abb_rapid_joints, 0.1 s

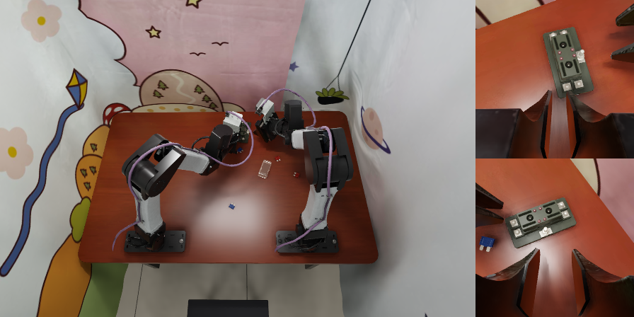R joints 7 107 51 19 -42 -31, 421 -101 54, 51 73 -45, 84 -54 7, 37. L joints -38 109 46 37 -13 -6, 388 -10 39, 82 -36 -44, -40 -92 -1, 16. Camera -179 -43 970, 46 2 -89, 1 -100 -2
T_ROB_R: MoveAbsJ [6.8,106.8,50.8,19.1,-41.8,-31.0], vmax, fine, tool0;
T_ROB_R: g_MoveTo 36.9;
T_ROB_L: MoveAbsJ [-38.3,109.4,45.6,36.5,-13.2,-6.2], vmax, fine, tool0;
T_ROB_L: g_MoveTo 16.3;

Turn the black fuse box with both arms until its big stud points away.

T_ROB_R: MoveAbsJ [11.2,103.0,42.9,34.8,-27.3,-16.8], vmax, fine, tool0;
T_ROB_R: g_MoveTo 47.4;
T_ROB_L: MoveAbsJ [-32.7,105.6,44.4,36.8,7.5,1.9], vmax, fine, tool0;
T_ROB_L: g_MoveTo 5.4;
